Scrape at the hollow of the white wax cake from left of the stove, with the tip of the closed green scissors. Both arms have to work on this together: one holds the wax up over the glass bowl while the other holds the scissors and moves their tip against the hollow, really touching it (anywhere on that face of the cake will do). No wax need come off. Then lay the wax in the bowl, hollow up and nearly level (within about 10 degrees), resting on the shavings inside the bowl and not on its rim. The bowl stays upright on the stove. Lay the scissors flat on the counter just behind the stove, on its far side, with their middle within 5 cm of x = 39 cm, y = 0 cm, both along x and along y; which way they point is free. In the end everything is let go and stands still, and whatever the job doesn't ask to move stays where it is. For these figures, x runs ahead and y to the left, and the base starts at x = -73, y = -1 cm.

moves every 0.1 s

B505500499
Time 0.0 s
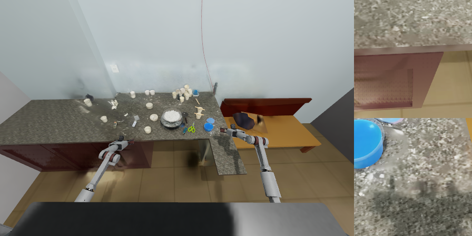C546 R601690404499565576600503498077e607652256 L407702386502567574600499499079e399654238 E500547

R504501501 L502498501 B510500501
R505501501 L501499501 B515500503
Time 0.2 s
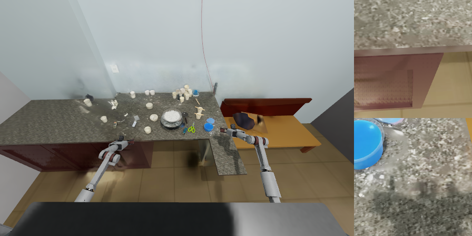C546 R601690405499565576600503498077e607652256 L407702386502567574600499499079e399654239 E500547

R503500500 L501499501 B518500504
R502500500 B519501504
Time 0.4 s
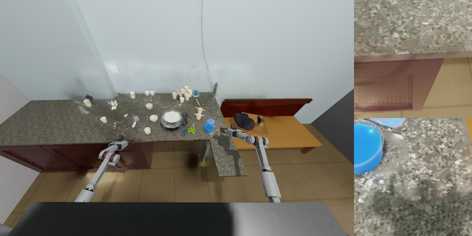C547 R598694400499565576600503498077e604656252 L404706382502567574600499499079e395658235 E500547

R502501501 L501499502 B519501503
B519501504
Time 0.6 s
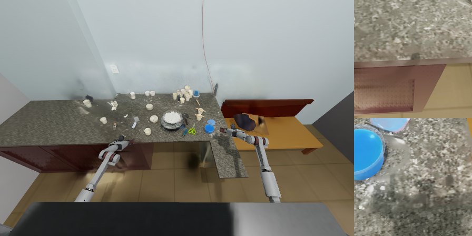C546 R598693405499565576600503498077e604655257 L405705387502567574600499499079e396657240 E500547

B519501504
B519501504
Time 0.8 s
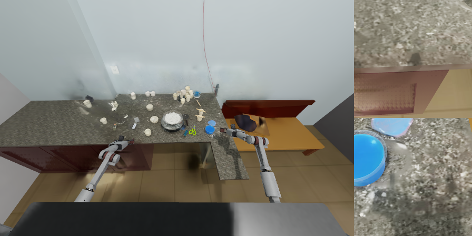C546 R597689405499565576600503498077e604650257 L403700387502567574600499499079e395652239 E500547

B519501504
B519501505
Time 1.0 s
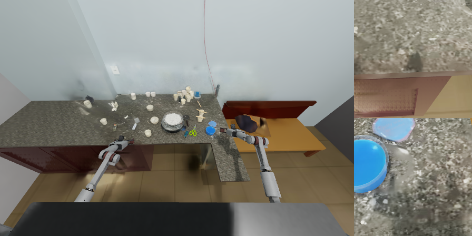C547 R602692403499565576600503499077e609653254 L408703383501567574600499499079e401655236 E500547

B519501505
B519501505
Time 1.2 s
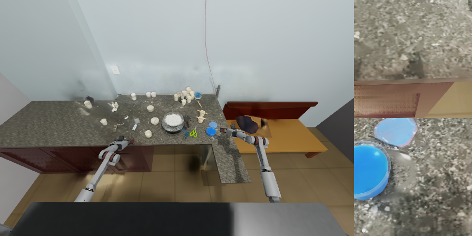C546 R597690405499565576600503499077e605651257 L404701386501567574600499500079e396653238 E500547

B519501504
B519501504
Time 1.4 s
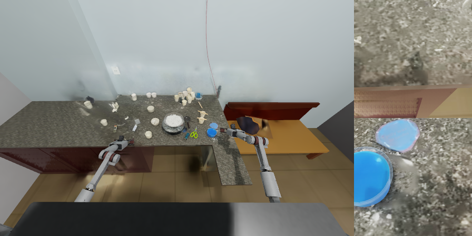C547 R598691406500565576600503497077e602652257 L404702390503567574600499498079e393654242 E500547

B519501504
B519501504
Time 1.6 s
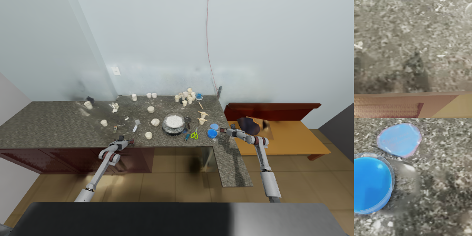C547 R596692400499565576600503498077e602653252 L402704382502567574600499499079e394656234 E500547

B520501505
B520501505
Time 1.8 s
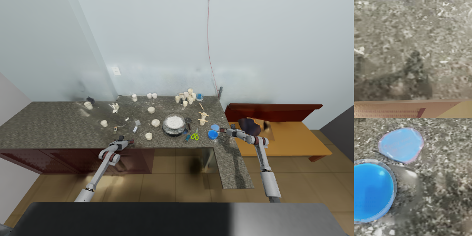C546 R595693401499565576600503498077e601654253 L401704383502567574600499499079e393656235 E500547

B520501504
B519501504
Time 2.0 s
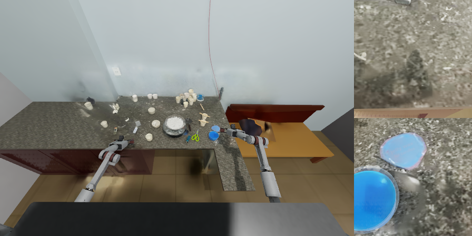C546 R601691406499565576600503498077e607652258 L407702388502567574600499499079e398655241 E500547

B519501505
B519501505
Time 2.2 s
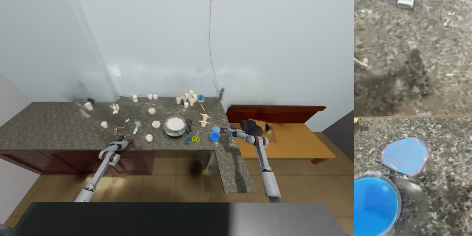C547 R598695405499565576600503498077e604657257 L404707387502567574600499499079e395659239 E500547

B519501505
B519501504
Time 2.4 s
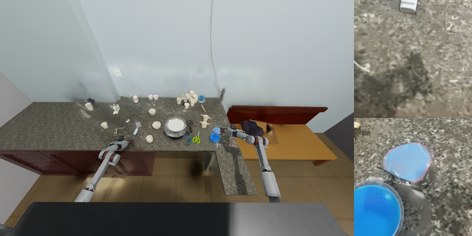C548 R602699400499565576600503498077e608661251 L408711382502567574600499499079e399663234 E500547

B519501504
B519501504
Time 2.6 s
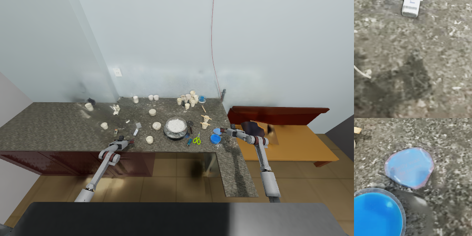C547 R598692402500565576600503497077e603653254 L404703386503567574600499498079e394656239 E500547

B519501504
B519501505
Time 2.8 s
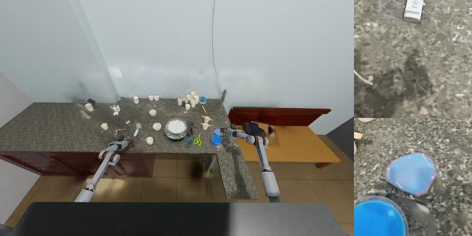C546 R599691404499565576600503498077e605653256 L405703387502567574600499499079e396655239 E500547

B519501505
B519501504
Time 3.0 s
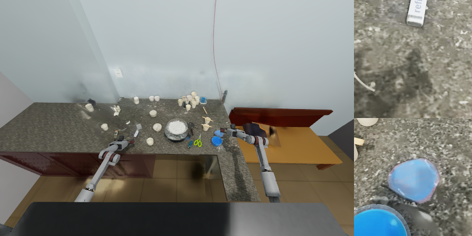C546 R601692405500565576600503498077e606653256 L407703388502567574600499498079e397656240 E500547

B520501504
B520501504
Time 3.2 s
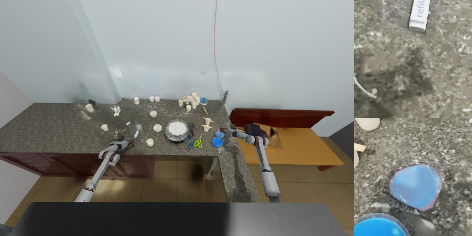C546 R600694404500565576600503498077e605656256 L406706387502567574600499498079e396658240 E500547

B520501505
B519501505
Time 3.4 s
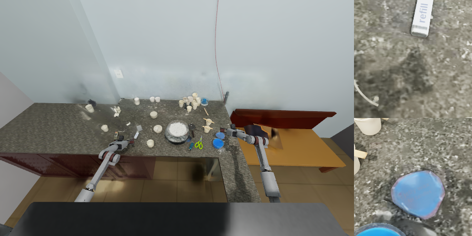C546 R598692403499565576600503498077e604654255 L404704385502567574600499499079e396656238 E500547

B519501505
B519501504
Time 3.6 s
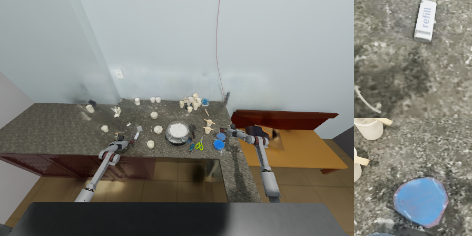C546 R596692403500565576600503497077e601653254 L402703386502567574600499498079e393655239 E500547

B519501504
B519501504
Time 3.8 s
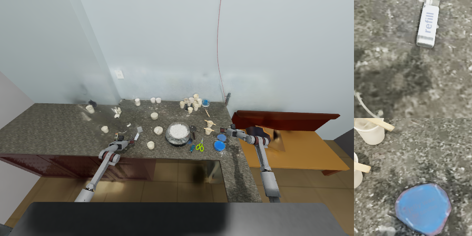C546 R598690401500565576600503497077e603651253 L404701385503567574600499498079e394653238 E500547

B519501504
B519501505
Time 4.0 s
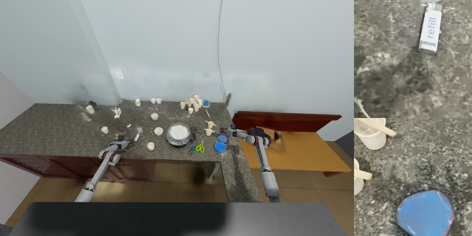C546 R599692402500565576600503497077e604653254 L405703387503567574600499498079e395656239 E500547

B519501505
B520501505
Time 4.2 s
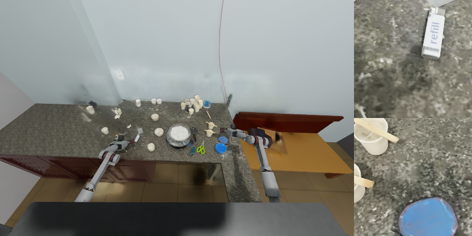C547 R601691398499565576600503498077e607652250 L407702381502567574600499499079e398654233 E500547

B520501504
B520501504
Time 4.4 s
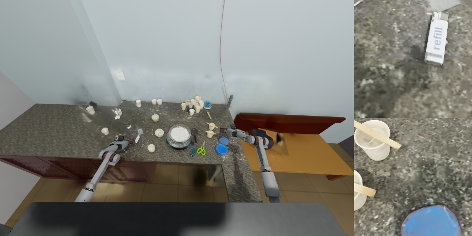C547 R598694401499565576600503498077e604655253 L404705383502567574600499499079e396657235 E500547

B519501504
B519501504
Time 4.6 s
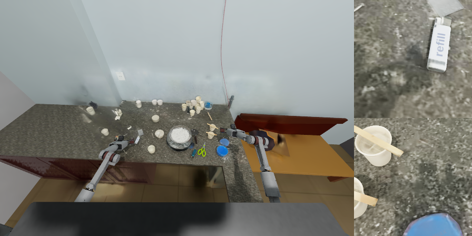C546 R597690398499565576600503498077e602651249 L403701380502567574600499499079e394654233 E500547

B519501505
B519501505
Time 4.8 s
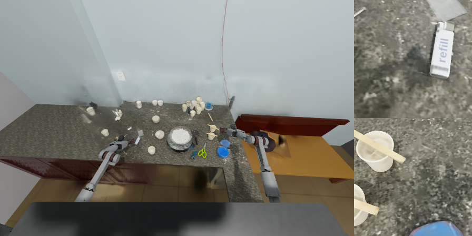C546 R602689405499565576600503499077e609650257 L409700386501567574600499499079e401652238 E500547

B519501504
B519501504
